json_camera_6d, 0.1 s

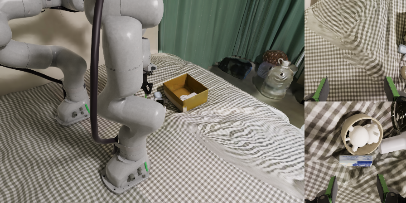R -72 -27 1164, -6 84 53, 96 19 -19, 65. L -207 -433 1171, 37 45 81, 65 50 -57, 87. Camera 808, -1 -78 -63
{"right": {"position": [-0.072, -0.027, 1.164], "rotation": [0.262, -0.503, 0.824, 0.963, 0.188, -0.192], "gripper": 0.065}, "left": {"position": [-0.207, -0.433, 1.171], "rotation": [0.666, -0.739, 0.104, 0.649, 0.504, -0.570], "gripper": 0.087}}

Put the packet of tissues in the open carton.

{"right": {"position": [-0.074, -0.004, 1.181], "rotation": [0.266, -0.497, 0.826, 0.961, 0.206, -0.185], "gripper": 0.087}, "left": {"position": [-0.207, -0.433, 1.171], "rotation": [0.666, -0.739, 0.104, 0.649, 0.504, -0.570], "gripper": 0.087}}
